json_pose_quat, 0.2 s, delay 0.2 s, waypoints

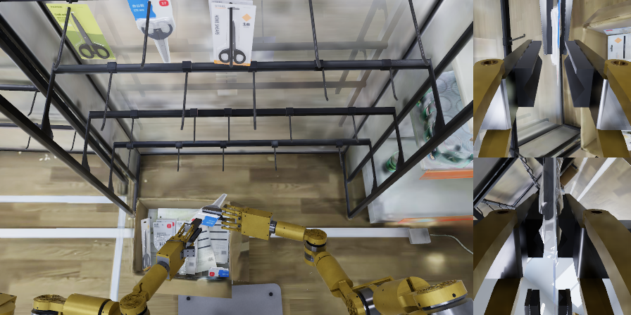R 387 52 519, 30 93 -21, -73 9 -68, 7. L 327 79 591, 62 -35 -70, -73 8 -68, 19. Camera 68 -50 1909, 35 -1 -94, -5 -100 -1
{"right": {"position": [0.387, 0.052, 0.519], "rotation": [0.611, -0.658, 0.413, 0.155], "gripper": 0.007}, "left": {"position": [0.327, 0.079, 0.591], "rotation": [0.143, -0.575, 0.721, -0.359], "gripper": 0.019}}

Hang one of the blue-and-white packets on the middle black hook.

{"right": {"rotation": [0.609, -0.656, 0.416, 0.159], "gripper": 0.000}, "left": {"position": [0.331, 0.075, 0.581], "rotation": [0.140, -0.579, 0.719, -0.358], "gripper": 0.021}}
